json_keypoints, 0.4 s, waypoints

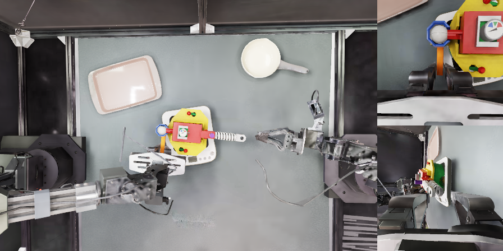R 100 -163 107, 19 92 -34, 6 -36 -93, 34. L 55 118 73, 26 2 -97, -8 -100 -4, 11. Camera 149 -1 773, -3 6 -100, 0 -100 -6
{"right": {"points": [77.5, -273.2, 148.0, 98.7, -153.1, 132.4, 102.2, -172.5, 81.8]}, "left": {"points": [24.4, 114.9, 188.8, 54.0, 102.0, 72.2, 56.5, 133.1, 73.6]}}

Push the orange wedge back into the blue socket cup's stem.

{"right": {"points": [103.2, -232.6, 187.6, 142.4, -131.4, 132.8, 138.7, -154.5, 101.4]}, "left": {"points": [24.4, 115.8, 189.1, 54.7, 108.2, 72.8, 56.4, 128.1, 73.7]}}
